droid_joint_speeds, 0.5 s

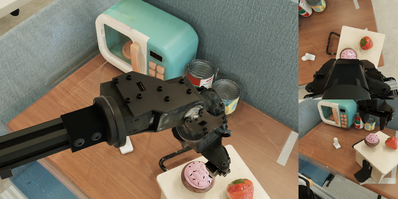R joints -22 -13 19 5 64 -14, 273 -99 203, 28 -6 -96, -20 -98 0, 47. Camera 60 -192 600, 47 41 -78, 66 -75 0

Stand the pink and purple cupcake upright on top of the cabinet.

[0.00, 0.00, 0.00, 0.00, 0.00, 0.00, 0.00]
